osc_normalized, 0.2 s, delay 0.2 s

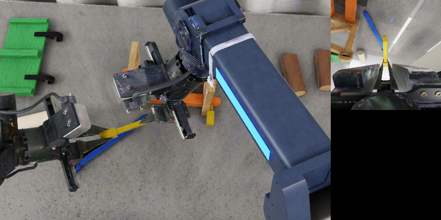R 403 44 171, -25 55 -80, -93 -35 5, 25. L 374 115 128, 30 -83 -47, 93 36 -3, 14. Camera 163 2 834, 35 1 -94, 2 -100 0

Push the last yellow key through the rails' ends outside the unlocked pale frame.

[0.008, -0.128, 0.015, 0.018, -0.007, -0.063, 0.28, -0.014, 0.012, 0.003, 0.012, 0.003, 0.097, 1.00]
